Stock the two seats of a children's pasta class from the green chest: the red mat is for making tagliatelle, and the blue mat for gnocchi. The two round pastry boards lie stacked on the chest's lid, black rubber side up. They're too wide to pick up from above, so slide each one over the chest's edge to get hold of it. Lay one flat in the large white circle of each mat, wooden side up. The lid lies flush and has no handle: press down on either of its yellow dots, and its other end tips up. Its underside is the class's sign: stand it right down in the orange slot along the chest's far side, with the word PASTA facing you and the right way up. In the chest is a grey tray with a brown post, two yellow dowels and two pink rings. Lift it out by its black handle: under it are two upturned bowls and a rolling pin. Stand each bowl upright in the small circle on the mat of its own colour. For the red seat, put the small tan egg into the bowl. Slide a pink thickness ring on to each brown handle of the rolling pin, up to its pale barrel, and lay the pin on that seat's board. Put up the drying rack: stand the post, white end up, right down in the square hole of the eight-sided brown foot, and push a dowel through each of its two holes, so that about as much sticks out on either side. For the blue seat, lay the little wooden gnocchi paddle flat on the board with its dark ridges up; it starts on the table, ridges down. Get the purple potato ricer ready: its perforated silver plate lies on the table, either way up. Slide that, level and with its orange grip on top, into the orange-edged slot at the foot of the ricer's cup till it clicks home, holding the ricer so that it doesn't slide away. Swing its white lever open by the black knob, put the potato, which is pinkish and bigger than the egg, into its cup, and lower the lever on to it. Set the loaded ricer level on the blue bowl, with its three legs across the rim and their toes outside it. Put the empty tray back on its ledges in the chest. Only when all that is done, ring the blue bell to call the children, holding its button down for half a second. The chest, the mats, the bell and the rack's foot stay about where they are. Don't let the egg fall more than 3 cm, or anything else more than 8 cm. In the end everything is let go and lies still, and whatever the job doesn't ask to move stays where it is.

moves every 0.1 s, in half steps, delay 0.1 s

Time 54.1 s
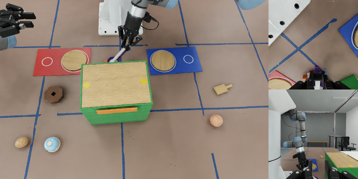C566 R418618368600500504504500400036 L497684391475591466580500440024

L488406485
L484394480
L476392471
L470392465
L462398455
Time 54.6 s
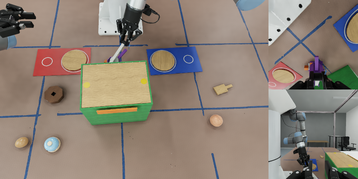C566 R418618368600500504504500400036 L495671389475591466580500440024

L457402447
L453410440
L449414435
L444424427
L440432422
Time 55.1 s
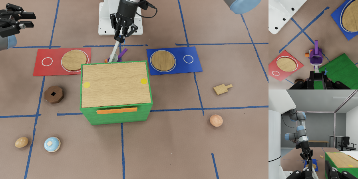C566 R418618368600500505505500400036 L489657381475591466580500440024

L436446417
L434456414
L431474410
L430488409
L428506408
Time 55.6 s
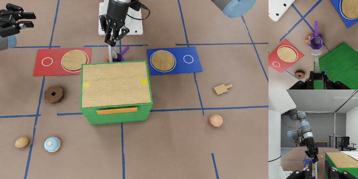C566 R418618368600500505505500400036 L480650368475591466580500440024

L428518408
L438522421
L447524434
L465516454
L477512473
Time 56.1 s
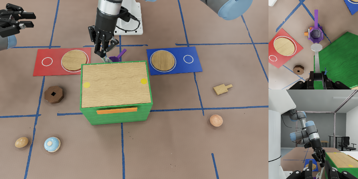C566 R418618368600500505505500400036 L470652356475591466580500440024

L488508485
L493504493
L495502497
hold
hold
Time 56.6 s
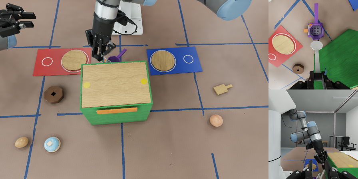C566 R418618368600500505505500400036 L468653353475591466580500440024

hold
hold
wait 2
L500498500500500500520
L500498500500500500520
L500498500500500500520
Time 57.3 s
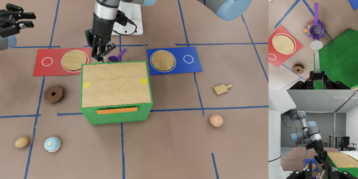C566 R418618368600500505505500400036 L468653353475591467580500440024

L500500500500500500520
L504486505500500500518
L508474510
L522452518498500499535
L535434524499500497535
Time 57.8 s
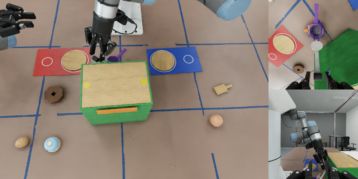C566 R418618368600500505505500400036 L468651354475591466580500440044

L569436522501502494535
L599444519503502488535
L647456510506504483524
L686466501508504479510
L716480487509504478500
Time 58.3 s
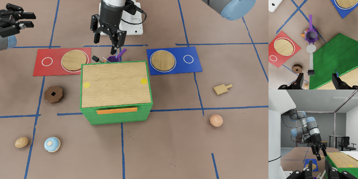C566 R418618368600500505505500400036 L479642356478592467579497439079

L734492477509504478500
L743508463511502479500
L746520454511502479500
L745532441512502481500
L743542433513500482500
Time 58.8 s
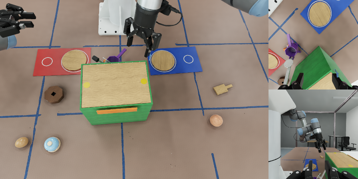C566 R418618368600500505505500400036 L513642352488595473577492437079

L738550425512500484500
L735558419514500485500
L732566412513498487500
L728572407515498488500
L725578401515498491500
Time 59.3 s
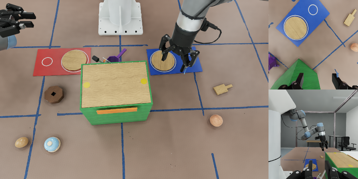C566 R418618368600500505505500400036 L548649340496598479576489436079

L721582396515496491500
L716588390517496492500
L712592385516496493500
L701598378518494495500
L692602370518492497500
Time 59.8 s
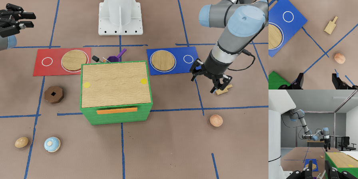C566 R418618368600500505505500400036 L580661324501599487577491437079

L662600370519492500500
L633596371519490503500
L594578391517490503500
L565562411514492504500
L540540440510494504500
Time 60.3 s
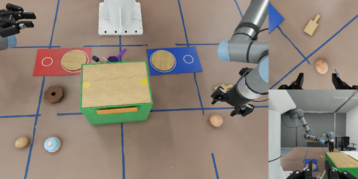C566 R418618368600500505505500400036 L603676306501600496580497440079

L522524464506496501500
L512514481
L506508490
L503504495
L504502498
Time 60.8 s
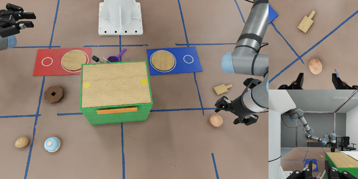C566 R418618368600500505505500400036 L606680300500600500581499441079

hold
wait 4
L497514501
L493528500
L490562501
L485592502
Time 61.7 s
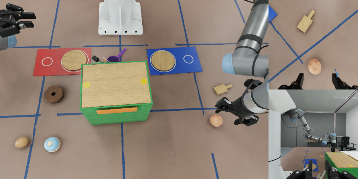C566 R418618368600500505505500400036 L607681299501600500581499441079

L485596502
L487592501
L492576502
L493564503
L493544503
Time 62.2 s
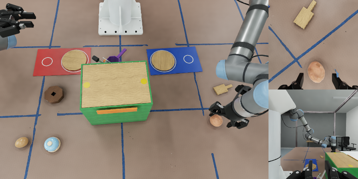C566 R418618368600500505505500400036 L605693299501600500581499441079

L493530503
L496518502502500501460
L496510502502500501460
L496506502502500501460
L496504502
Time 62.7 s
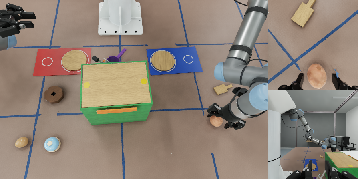C566 R418618368600500505505500400036 L605697299500600500581500441074

L496502502500500500460
L496502502500500500460
L500496504500500500460
L503492507500500500460
L504492505500500500460
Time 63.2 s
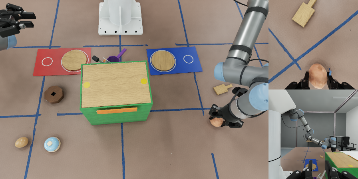C566 R418618368600500505505500400036 L605697299500600500581500441048

L504494505
L505496503
L504496500
L504496500
L504496500
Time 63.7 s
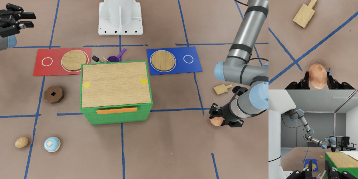C566 R418618368600500505505500400036 L605697300500600500581500441048

L504498498
L504498498
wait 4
L499488502
L497474501
L493442503
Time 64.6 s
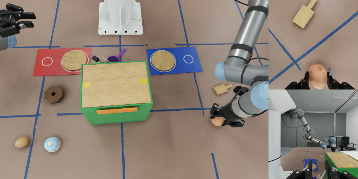C566 R418618368600500505505500400036 L606696300500600500581500441048

L490412508497500501490
L470388526496500502490
L449372544493500503490
L415370572492502505490
L388372595491500506490
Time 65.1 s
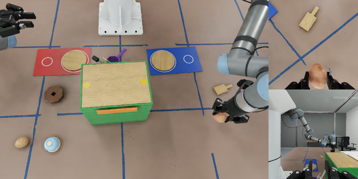C566 R418618368600500505505500400036 L602683302499600499581500441048

L365380614491500506490
L345390630494500506490
L336398638494500506490
L328404642494500506490
L324412645494500506490
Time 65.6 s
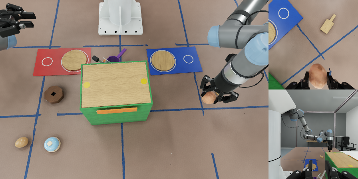C566 R418618368600500505505500400036 L583665318497600495581500441048

L321416645495500504490
L319422646495500504490
L317426645495500504490
L313432645494502506490
L311436643494502506490
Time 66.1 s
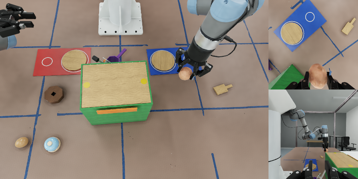C566 R418618368600500505505500400036 L556653339495600492581499441048

L307444641494500506490
L306448640494500506490
L302456635494500506490
L298462633494500506490
L294474626494500506490
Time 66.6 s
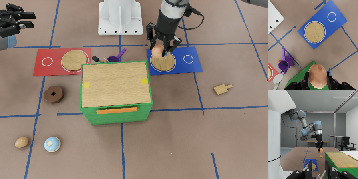C566 R418618368600500505505500400036 L528645359492599488581500441048

L292486620494500506490
L304506599494500506490
L316524578494500506490
L351550553494500506490
L383570533495500504490
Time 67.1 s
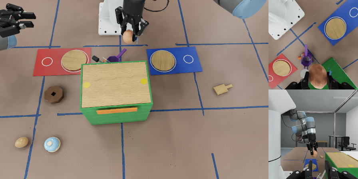C566 R418618368600500505505500400036 L498644374490598485581500441048

L417594512
L443614500
L464606494
L476592492
L487566494
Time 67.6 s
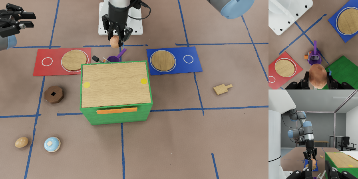C566 R418618368600500505505500400036 L486657376488598483581500441048

L492542497
L494524501
L498512503
L498506503
L500504504
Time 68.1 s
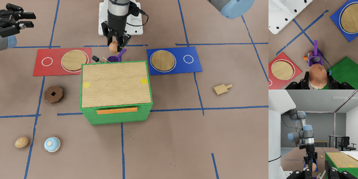C566 R418618368600500505505500400036 L485664375488598483581500441048

L500502504
hold
hold
hold
hold
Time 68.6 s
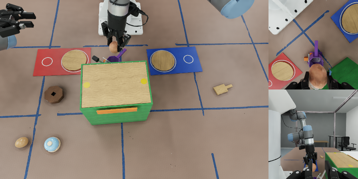C566 R418618368600500505505500400036 L485664376488598483581500441048

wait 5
L498512496
L497526493
L491554487
L489578484
L487592483
L486598484
L489590488
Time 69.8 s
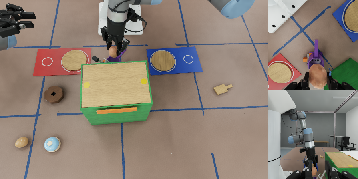C566 R418618368600500505505500400036 L483672374488598483581500441048

L490578489
L494562491
L493552493
L495536497
L495522497
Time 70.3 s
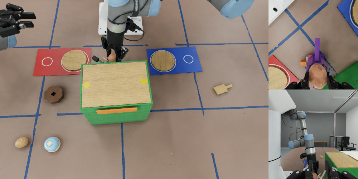C566 R418618368600500505505500400036 L482683372488598483581500441048

L496512500499500502516
L497506501499500502516
L497502501499500502516
L499504502500500500516
L499504502500500500515
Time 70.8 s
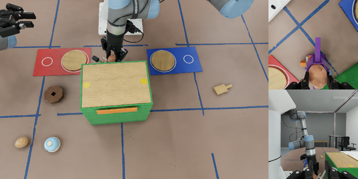C566 R418618368600500505505500400036 L482685372488598483581500441055

hold
L502488504
L504472505
L508434510
L513400517
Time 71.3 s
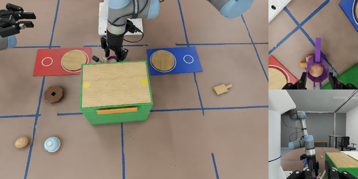C566 R418618368600500505505500400036 L482684372488598483581500441063

L510376514
L509360508
L493370481500500500485
L474382458500500500485
L451408427500500500485
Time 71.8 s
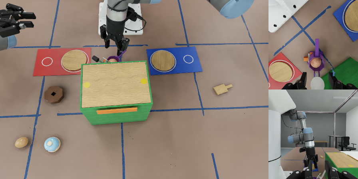C566 R418618368600500505505500400036 L482668374488598483581500441063

L433428404
L422444387500500500494
L416454379
L427462395
L438470411
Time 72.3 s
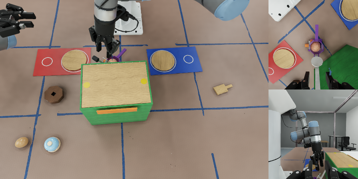C566 R418618368600500505505500400036 L473658360488598483581500441048

L458478438
L475484461
L486488477500500500460
L494490487500500500460
L498492492500500500460
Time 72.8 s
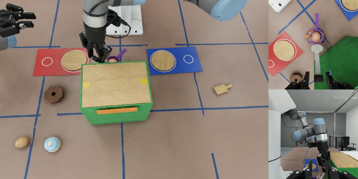C566 R418618368600500505505500400036 L467655352488598483581500441048

L499494494
L500496496500500500462
L499496497500500500476
L501498498500500500476
L500500500500500500476
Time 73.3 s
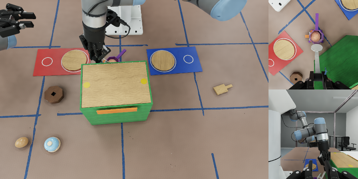C566 R418618368600500505505500400036 L466654351488598483581500441024

hold
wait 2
L509496513501502498490
L517490525505502496490
L536484548511502490490
L551480570517502487490
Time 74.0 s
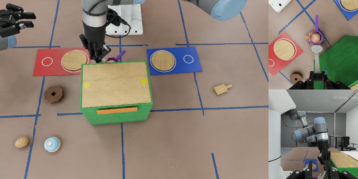C566 R418618368600500505505500400036 L467653352488598484581500441024

L562484589522502483490
L570490598525502483490
L574502603526502481490
L575514606526500481490
L574530603526500481490
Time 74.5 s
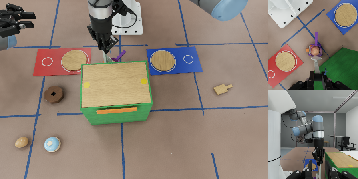C566 R418618368600500505505500400036 L476651364496600494580500440024

L573542602526500481490
L569556597526500481490
L565568593526500481490
L558582584526500481490
L554592576526500481490
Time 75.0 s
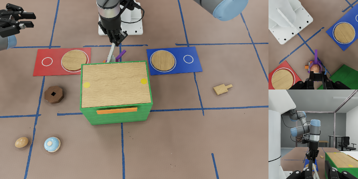C566 R418618368600500505505500400036 L487658378506600508580500441024

L543588563525500483490
L536580551521500485490
L525558535514500490490
L517538522509500494490
L510522514505500496490
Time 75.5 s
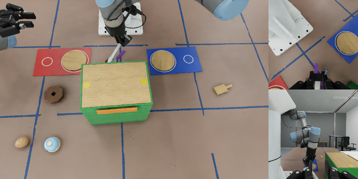C566 R418618368600500505505500400036 L493669386514597519580500441024

L505512508
L503508507
L501506506
L501504506
L501502503
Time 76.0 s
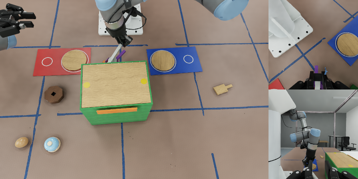C566 R418618368600500505505500400036 L494671387515597520580500441024

hold
hold
hold
hold
L500500500500500500520
L498498499500500500520
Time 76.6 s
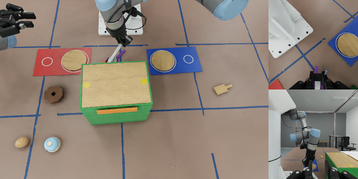C566 R418618368600500505505500400036 L494671388515597521580500441024

L500500500500500500520
L500500500500500500520
L498486496500500500517
L495472492
L497446486500502500520
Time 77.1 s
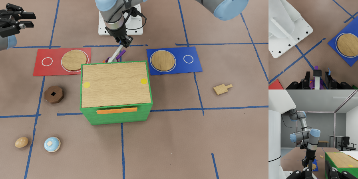C566 R418618368600500505505500400036 L494671388516597521580500441044

L498424480499502502520
L528420475497508505520
L557420472497514508520
L609436462495520511510
L655454456495524511500
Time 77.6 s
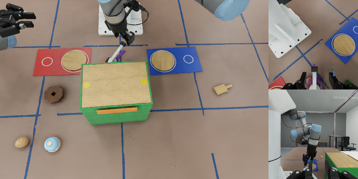C566 R418618368600500505505500400036 L496662385515597520579501438064

L692476446493526512500
L717492440493528512500
L729510436493526512500
L735522435493526512500
L736534433494524510500
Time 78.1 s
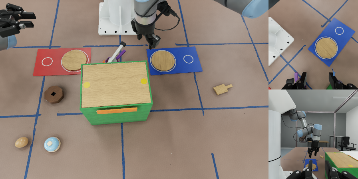C566 R418618368600500505505500400036 L524659377511598515569503428064

L736542433494524510500
L734550432492524509500
L735554430492524509500
L733558429492522509500
L732562428492522509500
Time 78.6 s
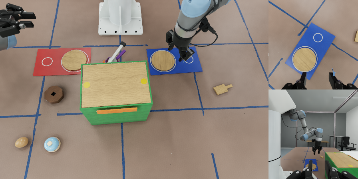C566 R418618368600500505505500400036 L559666367508599510560504420064

L731568425493522507500
L729570424492524509500
L729574421492526509500
L726576418492528509500
L709572419490528508500
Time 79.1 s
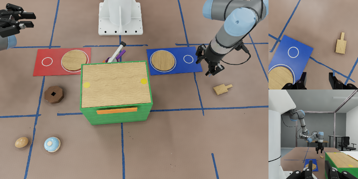C566 R418618368600500505505500400036 L592676356504600506549503413064

L689568420490528508500
L649554433490524508500
L614542446491520506500
L574526464495514504500
L544516478496510502500
